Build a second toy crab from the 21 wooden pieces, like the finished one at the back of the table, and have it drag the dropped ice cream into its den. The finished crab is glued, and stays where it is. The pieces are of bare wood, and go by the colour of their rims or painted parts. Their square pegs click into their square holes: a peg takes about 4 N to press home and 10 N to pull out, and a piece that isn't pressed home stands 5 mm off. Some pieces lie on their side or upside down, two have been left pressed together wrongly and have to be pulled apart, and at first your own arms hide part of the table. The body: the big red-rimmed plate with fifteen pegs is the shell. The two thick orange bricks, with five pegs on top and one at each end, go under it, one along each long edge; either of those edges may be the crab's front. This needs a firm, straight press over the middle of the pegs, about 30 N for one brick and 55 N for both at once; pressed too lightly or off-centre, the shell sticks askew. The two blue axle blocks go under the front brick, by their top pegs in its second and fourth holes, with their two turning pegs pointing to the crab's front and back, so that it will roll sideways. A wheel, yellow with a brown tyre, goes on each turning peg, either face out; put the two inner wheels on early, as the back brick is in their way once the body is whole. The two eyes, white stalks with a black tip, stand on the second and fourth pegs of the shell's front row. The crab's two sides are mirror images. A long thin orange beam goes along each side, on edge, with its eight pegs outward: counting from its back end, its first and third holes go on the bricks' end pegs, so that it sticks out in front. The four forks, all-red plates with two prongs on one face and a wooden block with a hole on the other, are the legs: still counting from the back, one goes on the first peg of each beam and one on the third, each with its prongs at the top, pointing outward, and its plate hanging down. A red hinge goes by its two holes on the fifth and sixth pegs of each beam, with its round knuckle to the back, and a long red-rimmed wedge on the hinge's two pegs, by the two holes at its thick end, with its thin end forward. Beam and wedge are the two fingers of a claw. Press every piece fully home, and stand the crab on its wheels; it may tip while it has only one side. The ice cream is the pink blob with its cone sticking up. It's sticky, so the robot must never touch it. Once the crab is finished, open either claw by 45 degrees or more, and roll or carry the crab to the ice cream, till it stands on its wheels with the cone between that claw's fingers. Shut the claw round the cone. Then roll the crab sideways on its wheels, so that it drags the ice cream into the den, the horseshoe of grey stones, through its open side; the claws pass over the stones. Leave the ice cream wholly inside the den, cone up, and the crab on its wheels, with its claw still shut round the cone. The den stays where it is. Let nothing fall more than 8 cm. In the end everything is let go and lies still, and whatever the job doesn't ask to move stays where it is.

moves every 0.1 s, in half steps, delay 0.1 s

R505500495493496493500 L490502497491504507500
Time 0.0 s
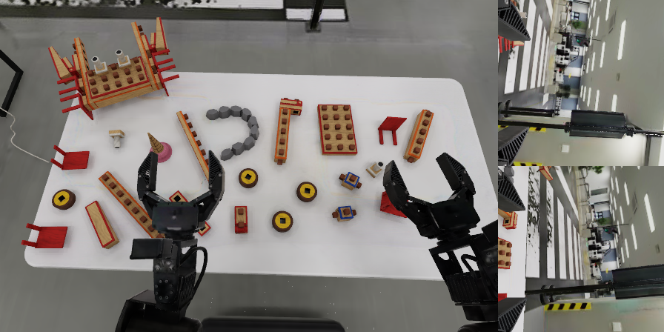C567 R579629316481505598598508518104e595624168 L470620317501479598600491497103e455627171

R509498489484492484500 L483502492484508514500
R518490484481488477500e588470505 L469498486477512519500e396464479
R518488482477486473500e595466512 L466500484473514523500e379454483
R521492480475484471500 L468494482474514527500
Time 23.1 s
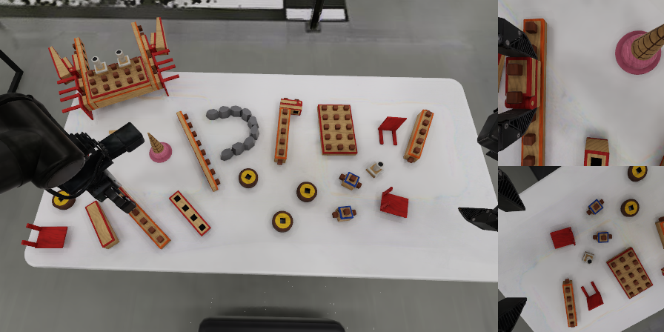C567 R598625295500596529551475582104e646552225 L420680305499600500572501431064e408559250

L497516490498500500490
L498516488
L496516485
L496512485
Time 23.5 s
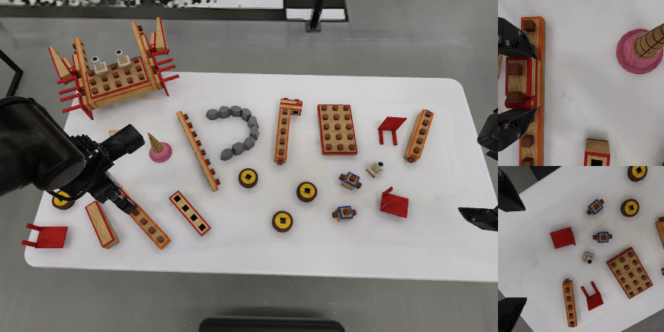C567 R598625295500596529551475582104e646552225 L420682305500600500572500431064e408560250

L498512488
L499504496
L500496504500500500490
L500496504500500500515
L500496502500500500515
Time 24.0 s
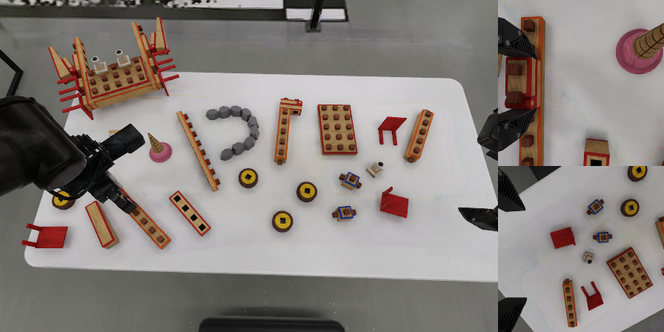C567 R598625295500596529551475582104e646552225 L420682305500600500572500431064e408560250

L498498502500500500514
L498498500500500500506
hold
hold
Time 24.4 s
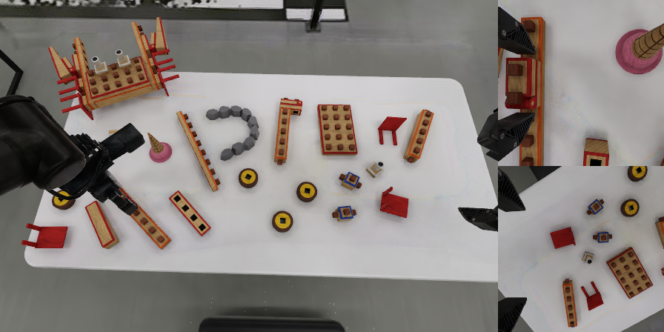C567 R598625295500596529551475582104e646552225 L420681305500600500572500431077e408559250

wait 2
L500466500
L500432500
L503446508
L503482504
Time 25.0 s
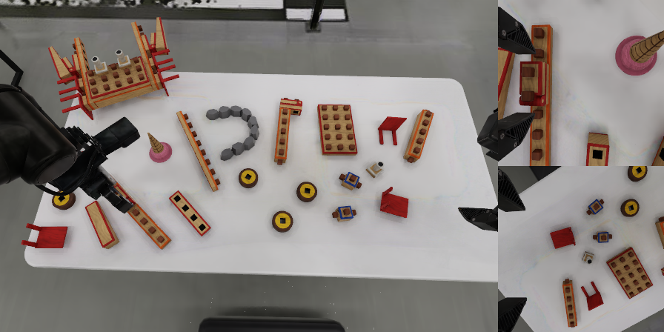C567 R598625295500596529551475582104e646552225 L420674305499600500572500431077e406556248

hold
hold
hold
L499484496500508500500
L497466492500516500500
